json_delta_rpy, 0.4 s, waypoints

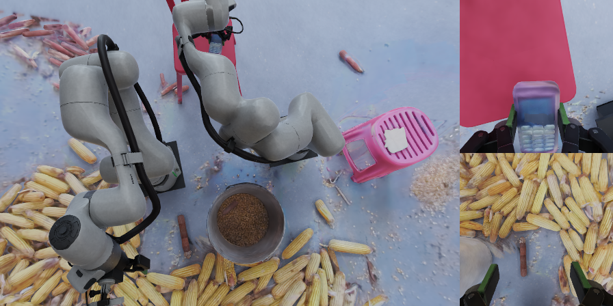R 346 -390 516, 47 2 -88, -2 -100 -3, 91. L -478 59 380, 0 3 -100, 38 92 3, 53. Camera 220 -47 1388, -20 5 -98, 23 97 0

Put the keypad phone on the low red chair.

{"right": {"position": {"x": 0.0, "y": 0.0, "z": 0.1}}, "left": {"position": {"x": -42.8, "y": -100.3, "z": -23.0}, "rotation": {"roll": -1.9, "pitch": -0.3, "yaw": 16.5}, "grip": 0.14}}
